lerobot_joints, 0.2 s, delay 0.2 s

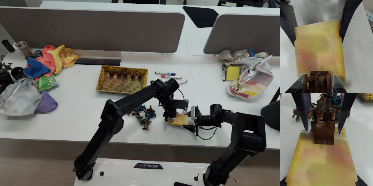R joints -9 100 46 -33 -69 -89, 285 -180 52, 14 92 -38, 99 -17 -3, 60. L joints -48 133 124 -63 25 53, 296 -133 87, -17 -50 -85, -96 27 4, 25. Camera -113 45 896, 56 2 -83, 5 -100 1
{"right_j1.pos": -9.1, "right_j2.pos": 100.3, "right_j3.pos": 45.5, "right_j4.pos": -33.1, "right_j5.pos": -68.7, "right_j6.pos": -88.5, "right_grip.pos": 69, "left_j1.pos": -48.5, "left_j2.pos": 133.3, "left_j3.pos": 124.3, "left_j4.pos": -63.1, "left_j5.pos": 24.5, "left_j6.pos": 53.5, "left_grip.pos": 29}

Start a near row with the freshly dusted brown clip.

{"right_j1.pos": -9.2, "right_j2.pos": 100.3, "right_j3.pos": 45.4, "right_j4.pos": -32.5, "right_j5.pos": -68.9, "right_j6.pos": -88.4, "right_grip.pos": 24, "left_j1.pos": -49.9, "left_j2.pos": 136.3, "left_j3.pos": 128.6, "left_j4.pos": -65.2, "left_j5.pos": 23.8, "left_j6.pos": 52.7, "left_grip.pos": 21}
